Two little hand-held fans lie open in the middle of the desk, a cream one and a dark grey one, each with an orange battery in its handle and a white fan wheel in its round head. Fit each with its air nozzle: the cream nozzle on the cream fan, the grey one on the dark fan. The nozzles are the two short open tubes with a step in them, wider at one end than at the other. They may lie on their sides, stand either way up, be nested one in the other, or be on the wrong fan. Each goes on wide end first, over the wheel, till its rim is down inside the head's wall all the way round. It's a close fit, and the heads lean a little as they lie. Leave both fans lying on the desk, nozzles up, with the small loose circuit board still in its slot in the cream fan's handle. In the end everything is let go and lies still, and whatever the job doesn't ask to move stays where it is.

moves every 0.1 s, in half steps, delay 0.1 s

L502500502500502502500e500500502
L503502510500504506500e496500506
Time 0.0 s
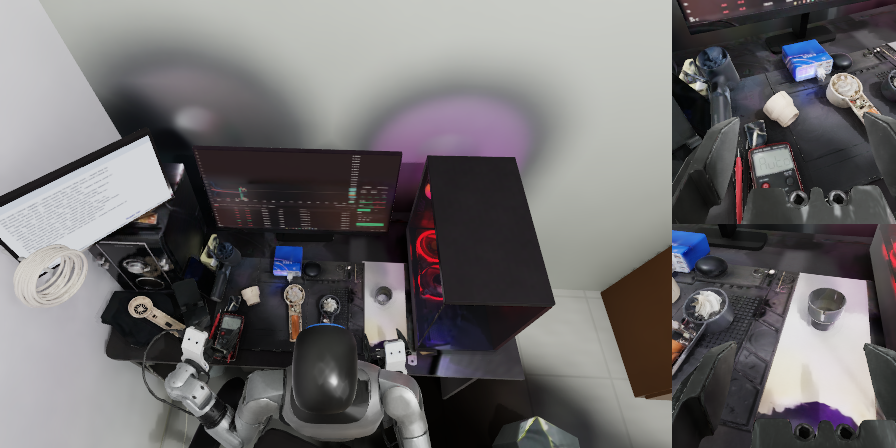C558 R532777333481526595598500520084e548749246 L431759334537528589593494464084e444768269

L509506521499510516500e491500514
L514510533501516524500e487500521
L521512543500522534500e482500527
L527516550500528542500e478498533
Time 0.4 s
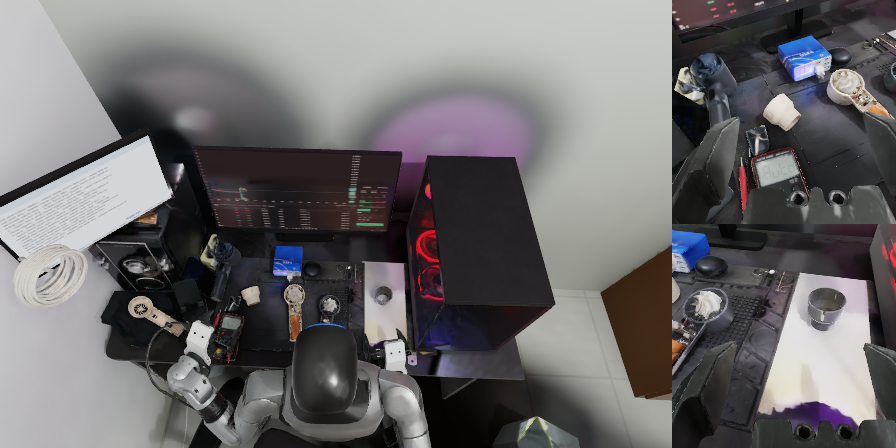C558 R532777333481526595598500520084e548749246 L433760338540531586590502457084e443768272

L535520554501534552500e476496539
L541524557500538560500e475494543
L549526557502544568500e475490547
L551530555502548574500e473486550
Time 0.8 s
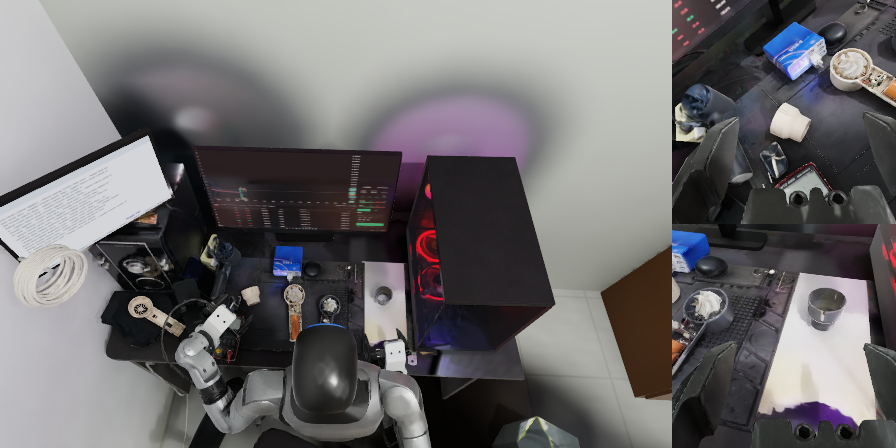C558 R532777333481526595598500520084e548749246 L439763348545545577574529439084e439767279

L553536551503552580500e475484551
L551542545503556586500e477480551
L546546537503560592500e477478551
L536548530504560594500e479474549
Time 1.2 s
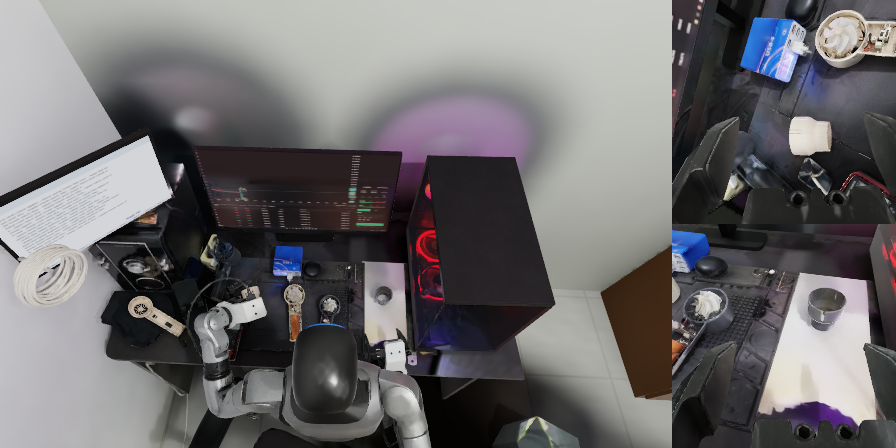C558 R532777333481526595598500520084e548749246 L449770356541565563529557423084e434764288

L527552522502562596500e481472545
L515552515500562596500e482472541
L499550512500560594500e484470539
L486546505499556592500e486470533
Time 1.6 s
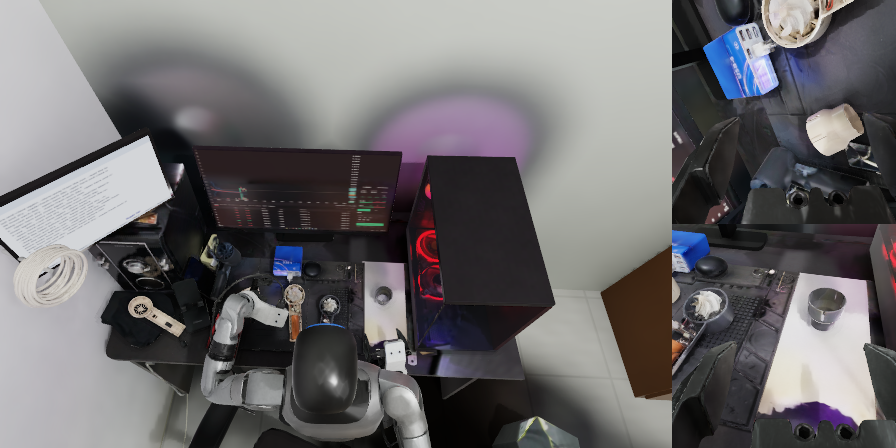C558 R532777333481526595598500520084e548749246 L453779359520583552464555425084e431759295

L474540504497552588500e486470529
L466532504495548580500e488472527
L460526502494542572500e491474521
L458518501494536564500e491478517
